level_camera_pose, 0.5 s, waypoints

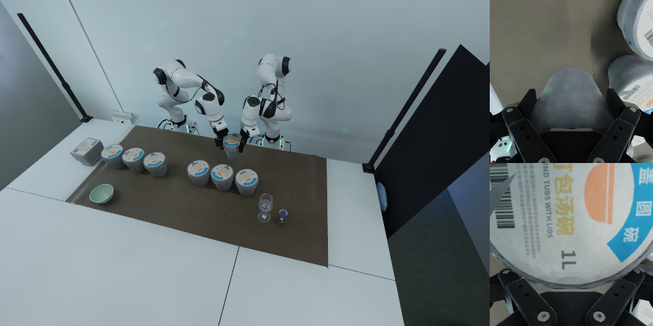R -130 965 1047, 20 98 -5, -29 1 -96, 88. L -13 957 1012, -18 98 2, -28 -3 -96, 88. Camera 1171, 0 74 68, 100 0 0
R468741512520598495471501404088 L497739503482598502472497404088

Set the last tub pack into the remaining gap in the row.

R447732509522597493467500405088 L471732500482598507465500406088
